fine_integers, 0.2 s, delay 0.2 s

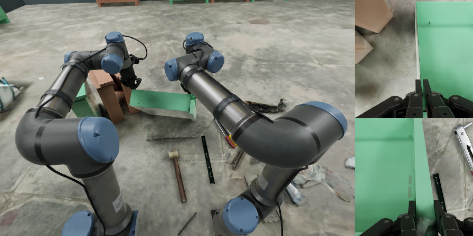R 556 -189 349, 4 -5 -100, -25 -97 3, 26. L 647 147 341, 10 -5 -99, -24 -97 3, 4. Camera -121 -63 912, 68 -4 -74, -7 -100 -1
55645,-18922,34936,30755,-3879,744,2611,64708,14693,34125,30723,-3776,1696,414

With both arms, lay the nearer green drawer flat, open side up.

53175,-18368,33943,30681,-3839,1570,5,62201,15266,33098,30586,-3772,2391,0
